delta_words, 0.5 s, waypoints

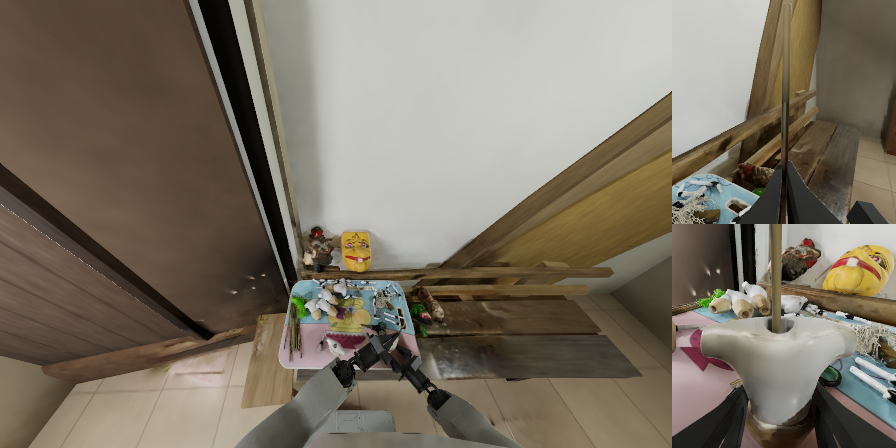R 220 903 198, -63 4 78, 78 1 63, 44. L 205 730 199, 87 -10 48, 48 -1 -88, 4. Base. Camera 957, 0 70 72, 100 0 0

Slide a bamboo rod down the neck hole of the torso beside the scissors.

R right 0 tipaway 0 close 7 L down 15 tipaway 0 close 4 B499500500
